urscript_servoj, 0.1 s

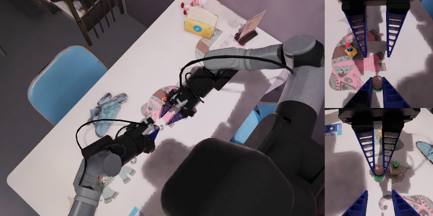R joints -22 -78 50 -97 34 -43 -19, 298 -182 121, 14 85 -50, 99 -16 0, 36. L joints -56 33 -66 -87 98 39 147, 306 -134 117, -12 -81 -57, -99 15 -1, 16. Camera 148 23 1115, 18 -22 -96, -78 -63 0
servoj([-0.3909, -1.3528, 0.8720, -1.6932, 0.5935, -0.7571, -0.3262]) # right
rq_move(166) # right
servoj([-0.9801, 0.5806, -1.1506, -1.5235, 1.7082, 0.6817, 2.5659]) # left
rq_move(214) # left

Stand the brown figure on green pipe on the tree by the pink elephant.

servoj([-0.4042, -1.3341, 0.8873, -1.6956, 0.6129, -0.7344, -0.3092]) # right
rq_move(167) # right
servoj([-0.9813, 0.5795, -1.1496, -1.5219, 1.7083, 0.6826, 2.5647]) # left
rq_move(255) # left
